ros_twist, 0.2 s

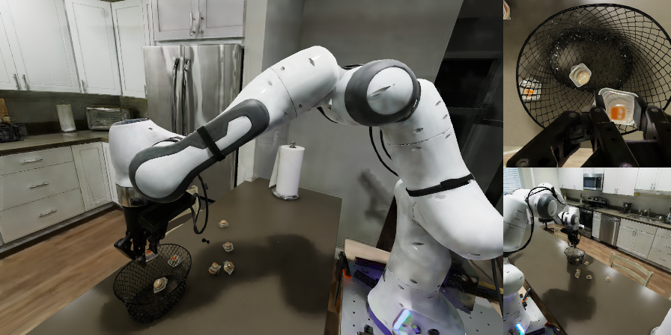R 620 291 162, -1 0 -100, -4 100 0, 31. Camera 226 562 575, 39 -86 -34, -90 -44 8

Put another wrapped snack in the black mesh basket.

twist: {linear: {x: -0.048, y: 0.004, z: -0.202}, angular: {x: 0.37, y: 0.34, z: 0.01}}
gripper: {position: 0.030}
